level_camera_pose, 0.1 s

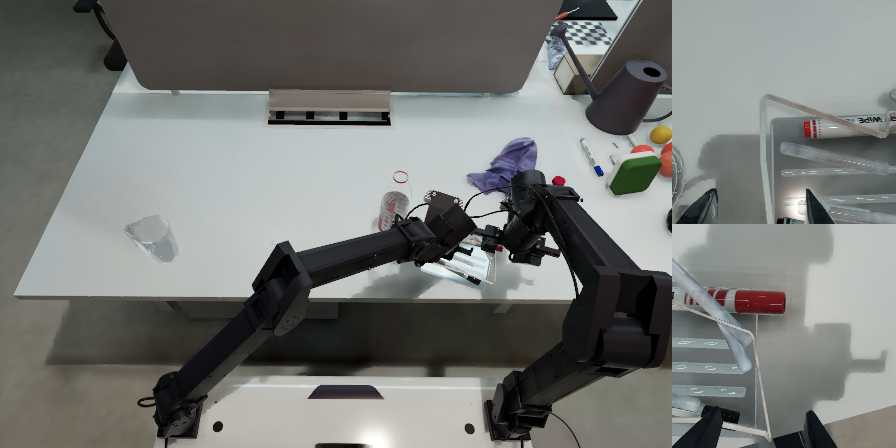R 368 763 434, 8 99 15, 94 -2 -35, 42. L 219 768 490, 25 74 63, 92 2 -39, 42. Camera 841, 0 83 56, 100 -1 0
R592691358508599515594498465042 L555692373525574563592502461042

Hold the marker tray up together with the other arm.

R592683356506599514594499466050 L551683371524572565593502463050
